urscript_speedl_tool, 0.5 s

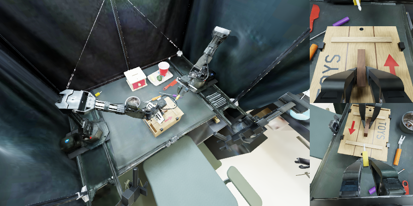R 163 670 467, -49 70 -52, -73 -1 68, 11. L 50 730 371, 58 70 41, 58 1 -82, 14. Camera 837, 0 85 52, 100 0 0

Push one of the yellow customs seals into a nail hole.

speedl(in_tool([-0.001, -0.001, 0.000, 0.00, 0.00, 0.00]), a=5) # right
rq_move(255) # right
speedl(in_tool([-0.009, 0.000, -0.007, 0.00, 0.00, 0.00]), a=5) # left
rq_move(255) # left
